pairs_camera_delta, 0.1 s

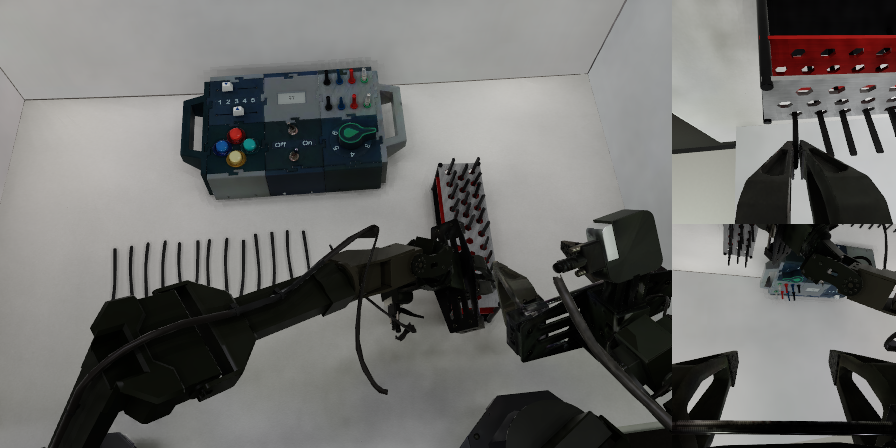R 200 39 582, -28 -44 85, -95 27 -18, 71. L 224 87 848, 68 21 70, -9 -93 36, 3. Camera 931, -2 -43 -90

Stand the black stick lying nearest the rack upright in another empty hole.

R: position x=+0 y=+0 z=+0 rotation rx=+0.0 ry=-0.1 rz=+0.0 | L: position x=-1 y=+2 z=+5 rotation rx=-0.1 ry=-0.2 rz=-0.4 grip=-3
